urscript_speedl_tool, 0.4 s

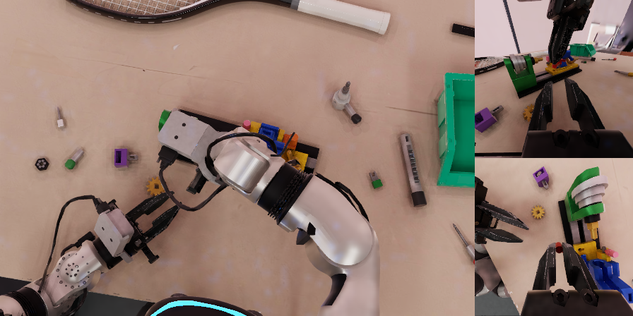R -48 849 230, -32 94 15, 48 2 88, 10. L -99 865 181, 79 -4 62, 62 -2 -79, 18. Camera 936, 0 96 28, 100 0 0

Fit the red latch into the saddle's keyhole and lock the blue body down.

speedl(in_tool([0.010, 0.024, 0.023, -0.04, -0.13, 0.00]), a=5) # right
rq_move(255) # right
speedl(in_tool([0.000, 0.000, 0.000, 0.02, 0.00, -0.01]), a=5) # left
rq_move(199) # left
